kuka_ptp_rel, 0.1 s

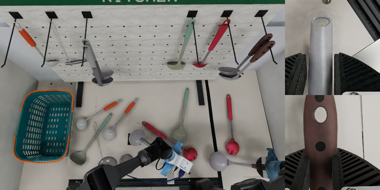R joints -72 95 -65 0 63 26, 92 -575 65, -1 -4 -100, -99 15 0, 18. L joints -66 118 -91 -29 56 74, 118 -175 56, -27 -39 -88, -83 56 0, 24. Camera 148 4 1021, 32 -2 -95, -2 -100 1

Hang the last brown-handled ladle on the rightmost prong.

R: GRIP(0.0)
L: PTP_REL {A1 0.12, A2 -0.15, A3 0.28, A4 -0.30, A5 -0.24, A6 0.20}
L: GRIP(0.0)
